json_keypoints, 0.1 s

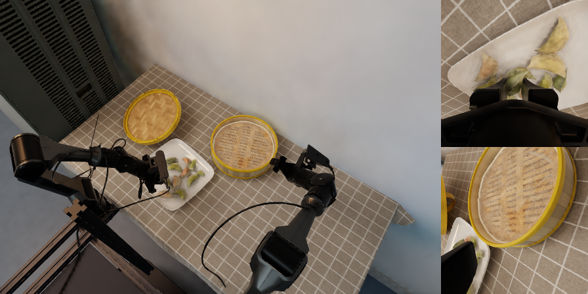R 452 -172 182, 32 65 -69, 28 -76 -59, 75. L 210 179 68, 33 -23 -91, 60 80 2, 19. Camera -40 -284 1061, 42 31 -85, 59 -81 0
{"right": {"points": [413.7, -250.3, 264.1, 438.8, -136.3, 209.2, 465.8, -208.1, 153.9]}, "left": {"points": [169.7, 206.2, 177.7, 221.4, 194.5, 68.2, 197.7, 163.0, 67.5]}}

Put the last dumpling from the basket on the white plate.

{"right": {"points": [413.7, -250.4, 264.3, 438.8, -136.1, 209.6, 466.0, -208.5, 153.9]}, "left": {"points": [160.8, 212.6, 170.8, 213.1, 199.7, 62.2, 193.3, 171.6, 61.4]}}
